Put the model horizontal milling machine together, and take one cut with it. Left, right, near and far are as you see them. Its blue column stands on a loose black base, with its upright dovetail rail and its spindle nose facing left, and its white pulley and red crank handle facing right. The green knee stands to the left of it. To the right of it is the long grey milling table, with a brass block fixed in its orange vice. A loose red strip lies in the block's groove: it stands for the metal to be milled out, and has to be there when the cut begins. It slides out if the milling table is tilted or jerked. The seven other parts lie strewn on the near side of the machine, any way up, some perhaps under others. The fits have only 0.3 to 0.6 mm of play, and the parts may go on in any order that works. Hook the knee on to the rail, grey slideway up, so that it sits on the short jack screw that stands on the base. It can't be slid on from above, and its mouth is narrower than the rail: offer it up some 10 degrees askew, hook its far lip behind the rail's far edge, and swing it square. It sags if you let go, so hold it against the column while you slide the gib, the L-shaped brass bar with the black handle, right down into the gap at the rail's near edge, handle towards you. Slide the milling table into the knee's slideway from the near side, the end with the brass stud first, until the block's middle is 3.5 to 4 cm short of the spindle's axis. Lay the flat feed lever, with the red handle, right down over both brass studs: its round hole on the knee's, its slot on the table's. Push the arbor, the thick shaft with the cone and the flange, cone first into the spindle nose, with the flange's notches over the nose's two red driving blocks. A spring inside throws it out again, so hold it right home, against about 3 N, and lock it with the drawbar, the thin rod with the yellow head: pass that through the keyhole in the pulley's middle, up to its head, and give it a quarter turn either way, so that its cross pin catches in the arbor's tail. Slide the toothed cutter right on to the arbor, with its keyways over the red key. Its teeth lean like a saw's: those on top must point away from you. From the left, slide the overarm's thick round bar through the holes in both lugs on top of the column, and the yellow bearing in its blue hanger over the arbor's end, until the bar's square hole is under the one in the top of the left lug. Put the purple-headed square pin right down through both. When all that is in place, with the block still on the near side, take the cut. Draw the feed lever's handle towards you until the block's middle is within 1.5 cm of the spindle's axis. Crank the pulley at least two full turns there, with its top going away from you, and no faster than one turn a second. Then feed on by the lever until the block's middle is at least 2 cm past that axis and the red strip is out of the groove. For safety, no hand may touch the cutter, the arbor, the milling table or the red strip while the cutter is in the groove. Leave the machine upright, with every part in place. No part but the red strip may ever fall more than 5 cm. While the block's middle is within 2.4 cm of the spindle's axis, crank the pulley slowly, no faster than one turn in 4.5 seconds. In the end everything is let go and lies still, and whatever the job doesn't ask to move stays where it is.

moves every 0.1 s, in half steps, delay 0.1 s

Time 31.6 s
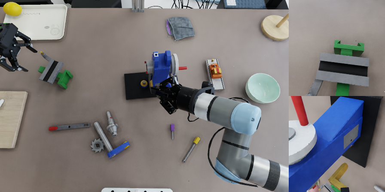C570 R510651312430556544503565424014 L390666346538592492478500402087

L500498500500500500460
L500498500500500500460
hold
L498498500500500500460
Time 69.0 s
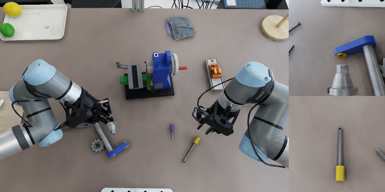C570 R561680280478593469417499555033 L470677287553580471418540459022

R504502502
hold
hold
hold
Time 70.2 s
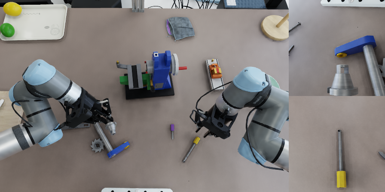C570 R559684277477592469419500558033 L470677287553580471418540459022

R486522471
R493512482
R495506490
R498504494
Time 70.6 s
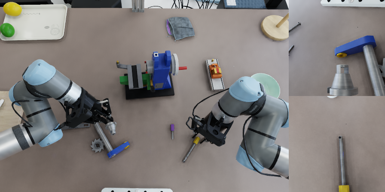C570 R557688272476592469420499560033 L470677287553580471418540459022

R500502496
hold
hold
hold
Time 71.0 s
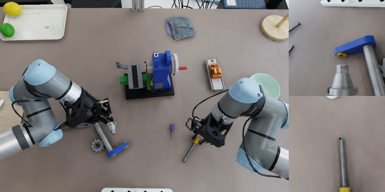C570 R556688272475592469420499560033 L470677287553580471418540459022

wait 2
R500498500500500500468
R500498500500500500468
R498498500500500500468
R498498500
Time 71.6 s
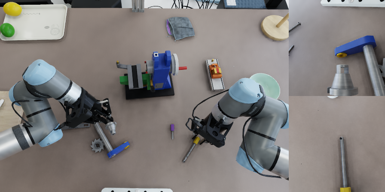C570 R557688272476592469420499560026 L470677287553580471418540459022

R498498502500500500482
R498500502500500500485
R498500502500500500485
R498482502500500500485
R500448500
R502432498
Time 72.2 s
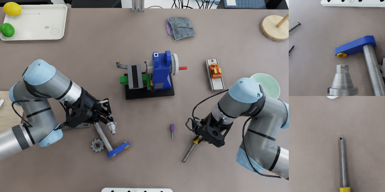C570 R556688272476592468420500560016 L470677287553580471418540459022

R504440498
R504458498
R504476498
R502488498
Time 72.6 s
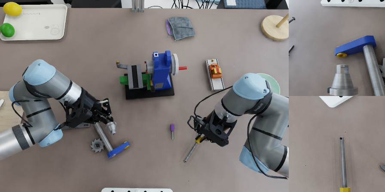C570 R556681272476592468420499560016 L470677287553580471418540459022

R502496500
hold
R502504500
R500506500
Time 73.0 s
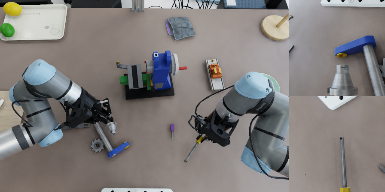C570 R557679271476592468420500560016 L470677287553580471418540459022

R500506500
R500504500
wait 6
R498500508504502500490
R500502530512506503490
R500504564526512507490
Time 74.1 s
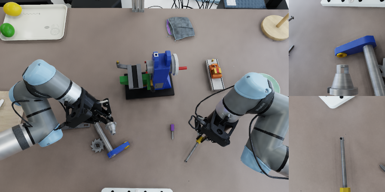C570 R557680272476592469420499560016 L470677287553580471418540459022

R500502602543520512490
R502494642557530517490
R502474676567540524490
R503450696576550534490
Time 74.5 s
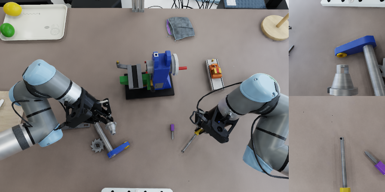C570 R556680282470594485425487565016 L470677287553580471418540459022

R506420706578556542490
R509394702577560550490
R517374687571560556490
R523366661561556557490
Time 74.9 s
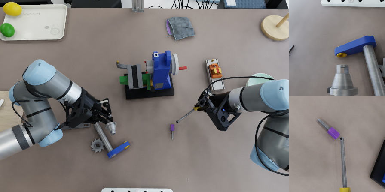C570 R556673306457587523444454570016 L470677287553580471418540459022

R527374631551548551490
R527398595536536542490
R521430561524524529490
R516458535513514517490
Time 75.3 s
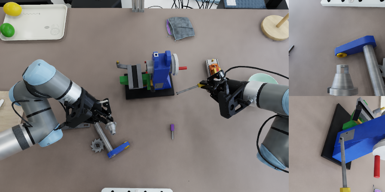C570 R558658322447569550471430565016 L470677287553580471418540459022

R511478519506506508490
R509488510
R506494506
R506498504
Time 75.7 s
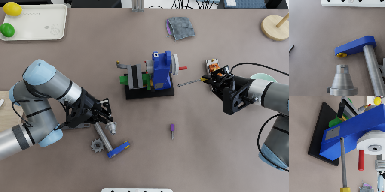C570 R559654325446564555477426563016 L470677287553580471418540459022

R504498502
hold
hold
hold
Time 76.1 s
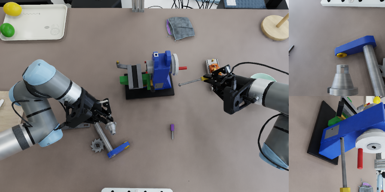C570 R560654326446564555477426563016 L470677287553580471418540459022

hold
R497494518506506504490
R499476556521516513490
R503456592535528522490
R506452598539532524490
R504462576531526520490
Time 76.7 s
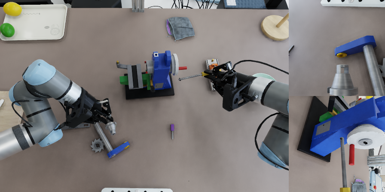C570 R560651331447557563484421559016 L470677287553580471418540459022

R505474550521518513490
R501486526510510507490
R499494512504504504490
R498498504
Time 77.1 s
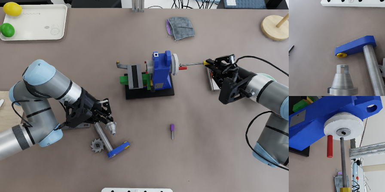C570 R561647339450547573494414551016 L470677287553580471418540459022

hold
hold
hold
L502498506496496502490
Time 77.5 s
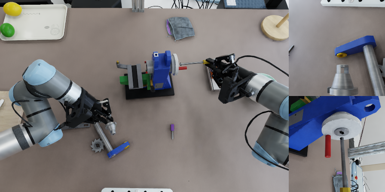C570 R561647339450546573495414551016 L470677287553580471418540459022

L511490525489484511490
L523480553477468523490
L535464584466448536490
L544446608455430549490
L549428623447414555490
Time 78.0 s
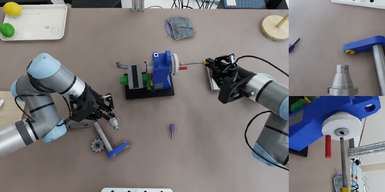C570 R561647339449546573495414551016 L473675292550582471421529447022

L549414627445408557490
L545406620447406555490
L538408604453416549490
L528424579464434538490
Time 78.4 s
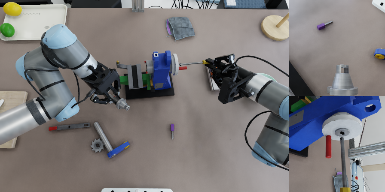C570 R561647339449546573495414551016 L478666307541585469442498418022

L519446553475456525490
L510466531485474515490
L505482518492486508490
L503490510496492504490
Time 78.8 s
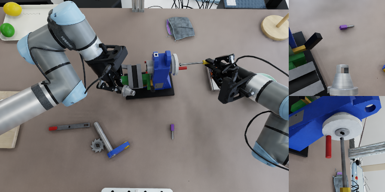C570 R560647339449546573495414551016 L481659314537587467463481409022

L500494506
L500496504
L500496504
hold
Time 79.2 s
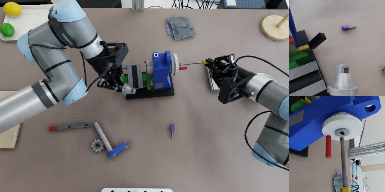C570 R560647339449546573495414551016 L481658315537587467465480408022

hold
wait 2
L502498508496496504490
L512486531487480513490
L523468561474458528490
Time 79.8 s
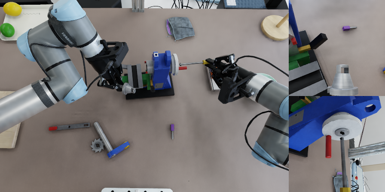C570 R561647339449546573495414551016 L482658315537587467466479408022

L533448584462438538490
L539434592456430543490
L535436580462436538490
L525452557472454528490
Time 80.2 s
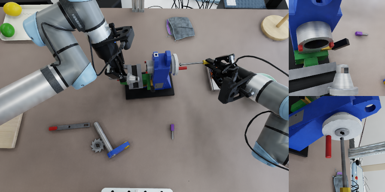C570 R561647339449546573495414551016 L485653324533587462490464407022

L516468535483470517490
L507484520490484509490
L503492510496492504490
L500498504
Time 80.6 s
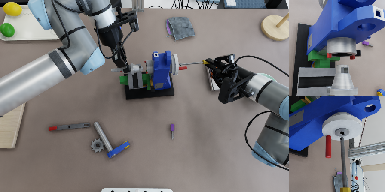C570 R561647339449546573495414551016 L487648329531586460507455411022

hold
hold
hold
L520500503
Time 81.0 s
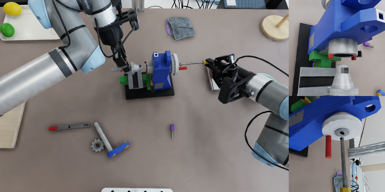C570 R561647339449546573495414551016 L487648330531586459509455411022

L558500507
L577500508
L570500502
L552502499
L532502496
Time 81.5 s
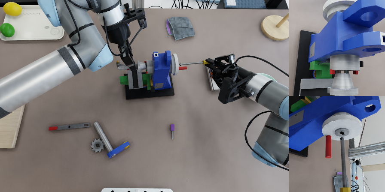C570 R561647339449546573495414551016 L494647331531586460509455411022

L518502497
L510502495
L506502496
L504502496
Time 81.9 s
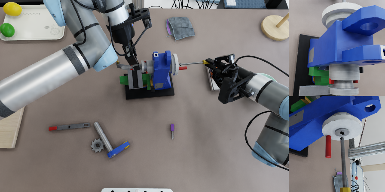C570 R561647339449546573495414551016 L497647331531586460509455411022

L502502496
hold
hold
hold
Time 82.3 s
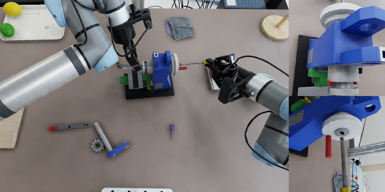C570 R561647339449546573495414551016 L497647331531586460509455411022

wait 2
L500500500500498498490
L502500500
L504500500500496496490
L506502500
L506502502
L506502502498496496490
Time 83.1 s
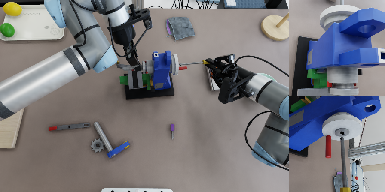C570 R561647339449546573495414551016 L498647331533586460509455411022

L506504502
L506504500
L506502500
L504502500
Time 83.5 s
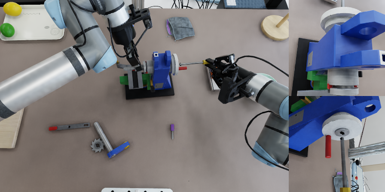C570 R561647339449546573495414551016 L499648331534585460509454412022

hold
hold
hold
L504500500
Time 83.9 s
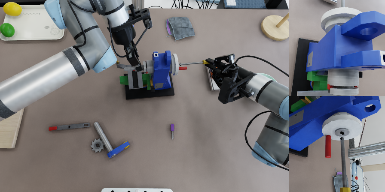C570 R561647339449546573495414551016 L499648331535585460510454412022

L506500500
L508500500
L508500500
L506500500
L504500500
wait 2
R496500500
R490500499496500500490
R486500499
R486500497
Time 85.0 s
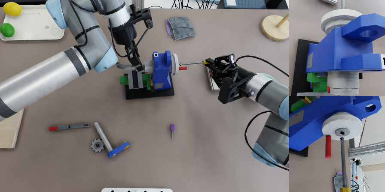C570 R560648339450546573494414551016 L499648331535585460510454412022

R488498499
R492498498
R496498498
R496498498
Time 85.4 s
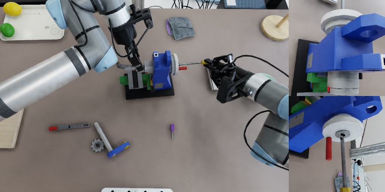C570 R559648339450547572495415552016 L499648331535585460510454412022

R496498498
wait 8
R498500500
R496500500
R494500500
R494500500
R494498500
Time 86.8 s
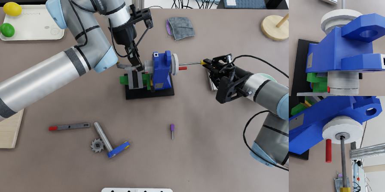C570 R558647339449547572495415552016 L499648331535585460510454412022

R492498500
R492498500
R492498500
R492500500
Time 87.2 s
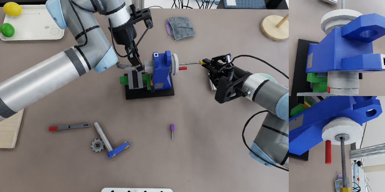C570 R557647339449547572495415552016 L499648331535585460510454412022

R496500500
hold
hold
hold
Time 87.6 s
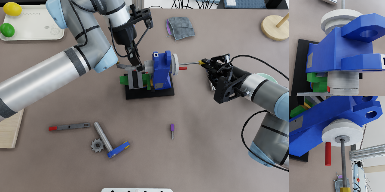C570 R557647339449547572495415552016 L499648331535585460510454412022

hold
R490500499
R478500497
R468500496
R460500496
R456500494
R456498494
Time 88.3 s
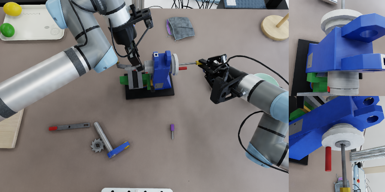C570 R553647338450547572495415552016 L499648331535585460510454412022

R464498496
R466498496
R468498496
R472500496
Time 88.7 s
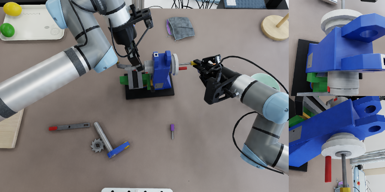C570 R549647338450547572495415552016 L499648331535585460510454412022

R472500496
R472500498
R474498497
R476498497
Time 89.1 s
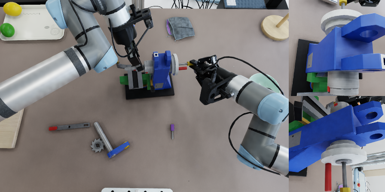C570 R545647337450547572495415552016 L499648331535585460510454412022

R478500497
R480500497
R482500497
R484500497
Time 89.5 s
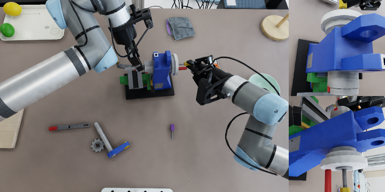C570 R543647337449547572495415552016 L499648331535585460510454412022

R486500499
R486500499
R488500499
R490500499
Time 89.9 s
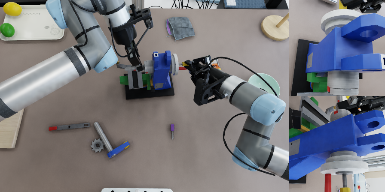C570 R541647337449547572495415552016 L499648331535585460510454412022

R490500499
R492500498
R492500498
R492500498
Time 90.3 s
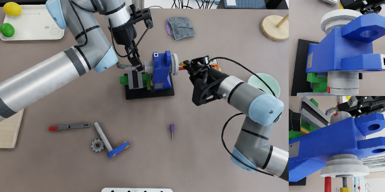C570 R540647337449547572495415552016 L499648331535585460510454412022

R492500500
R492500500
R492500500
R492500498
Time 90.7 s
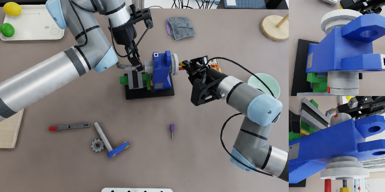C570 R539647337449547572495415552016 L499648331535585460510454412022

R492500498
R492500498
R494500500
R496500500
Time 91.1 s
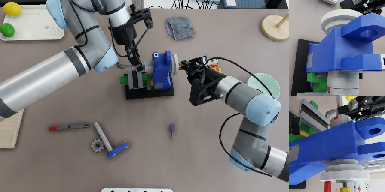C570 R538647337449547572495415552016 L499648331535585460510454412022

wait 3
R498500500
R496500500
R494500498
R494500498
R494500498
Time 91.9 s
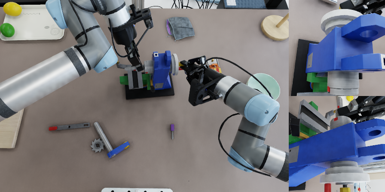C570 R537647336449547572495415552016 L499648331535585460510454412022

R494500498
R492500498
R494500500
R496500500
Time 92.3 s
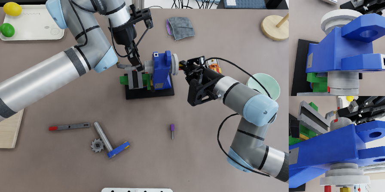C570 R536647336449547572495415552016 L499648331535585460510454412022

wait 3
R498500500490500499490 L502500500504500500490
R498500500478500497490 L502500500506500502490
R498500500468500496490 L502500500510500501490
R498502498460500496490 L502500500512500501490
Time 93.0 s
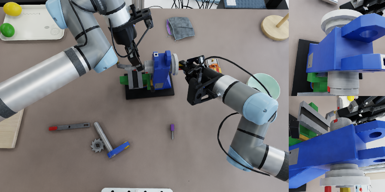C570 R536647337450550571494417555016 L499648331535585461510455411022

R498502498458500496490 L502500500512500501490
R498502496456500494490 L502500500514500501490
R498502496456500494490 L502500500514500501490
R498502496454500495490 L502500500514500501490
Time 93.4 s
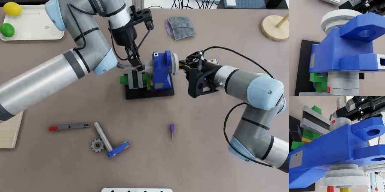C570 R536647337451562561493427568016 L499648331534587465511459409022

R498502496454500495490 L502500500514500501490
R498502496454500495490 L502500500514500501490
R498502496454500495490 L502500500514502501490
R498502496454500495490 L502500500514502501490
